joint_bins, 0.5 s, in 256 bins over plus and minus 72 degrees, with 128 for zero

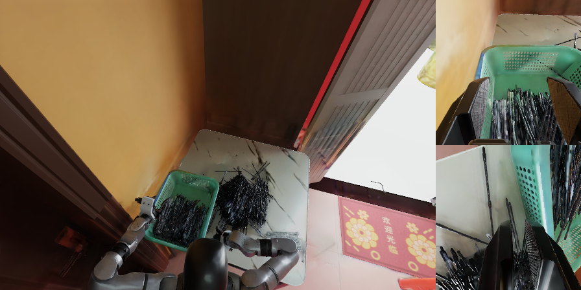R joints -61 -62 72 -48 -20 29 48, 207 -18 123, 26 49 -83, 44 70 56, 10. L joints -21 118 -40 -24 -106 -15 -3, 331 234 248, 90 -25 -35, -26 -96 1, 49. Camera -56 -18 1102, 64 0 -77, 2 -100 1

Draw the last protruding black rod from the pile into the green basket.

136 136 141 145 112 122 117 49 128 128 128 128 128 128 128 155
